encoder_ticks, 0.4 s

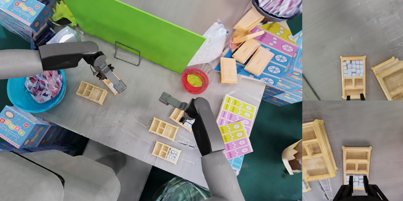R joints 42 51 -68 -89 -10 45 66, 383 -263 69, -1 0 -100, 98 -20 -1, 21. L joints -71 36 102 -81 1 22 -63, 426 161 87, 0 0 -100, -90 43 0, 21. Camera 232 -151 1071, 16 7 -99, 38 -92 0
2527,2630,1279,1040,1935,2554,2793,21,1242,2454,3214,1124,2062,2296,1335,21

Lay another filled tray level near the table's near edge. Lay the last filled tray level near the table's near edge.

2504,2605,1277,1082,1937,2531,2760,21,1281,2423,3222,1183,2067,2275,1372,21
